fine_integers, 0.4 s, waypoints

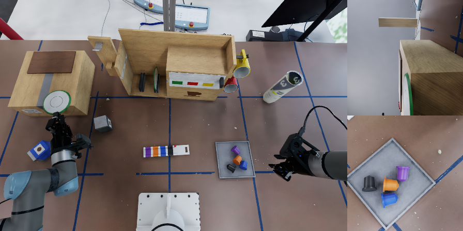R 237 -422 153, 11 13 -98, 75 -66 0, 43. L 445 472 138, 93 35 -9, -8 -3 -100, 30. Camera 196 -10 811, 34 -2 -94, -2 -100 2
23694,-42236,15309,-27835,-12636,-2451,4318,44514,47222,13835,-14333,9954,-9105,3002

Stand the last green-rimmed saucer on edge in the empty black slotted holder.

23707,-42253,15306,-27845,-12724,-2446,4312,47723,48492,13697,-14284,9973,-9040,2822
